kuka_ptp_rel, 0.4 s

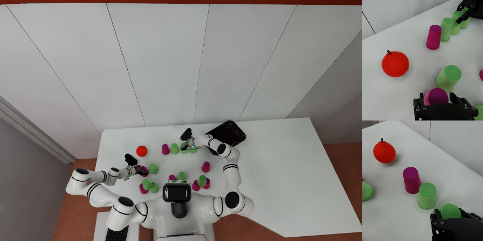R joints 80 96 -8 38 155 -25 135, 497 -48 76, 32 38 -87, 77 -64 0, 46. L joints -43 -58 -2 -96 -1 7 97, 338 250 76, 38 -33 -87, -64 -77 0, 61. Camera -153 -14 1431, 54 -2 -84, -6 -100 -2

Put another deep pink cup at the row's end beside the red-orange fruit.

R: PTP_REL {A1 -0.03, A2 -0.02, A3 -0.18, A4 0.31, A5 0.04, A6 0.61, A7 0.52}
R: GRIP(62.0)
L: PTP_REL {A1 0.09, A2 -0.07, A3 -0.11, A4 -0.12, A5 0.02, A6 0.11, A7 0.02}
L: GRIP(36.1)
